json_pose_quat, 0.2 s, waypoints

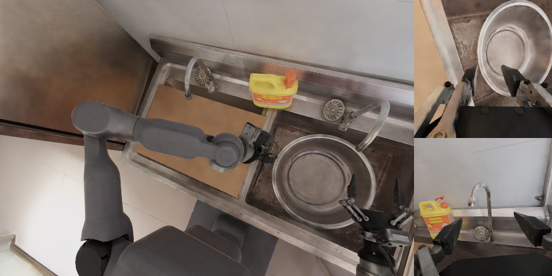R 427 -331 246, 96 26 -6, 26 -97 -1, 88. L 409 -80 44, 18 -38 -91, -25 -91 33, 41. Camera 350 -87 863, 4 31 -95, 36 -89 -28
{"right": {"position": [0.427, -0.331, 0.246], "rotation": [0.092, -0.722, -0.093, -0.679], "gripper": 0.088}, "left": {"position": [0.409, -0.080, 0.044], "rotation": [0.182, 0.971, -0.109, 0.111], "gripper": 0.041}}

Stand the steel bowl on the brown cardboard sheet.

{"right": {"position": [0.428, -0.331, 0.254], "rotation": [0.094, -0.713, -0.091, -0.689]}, "left": {"position": [0.451, -0.128, 0.014], "rotation": [0.137, 0.967, -0.184, 0.108], "gripper": 0.045}}
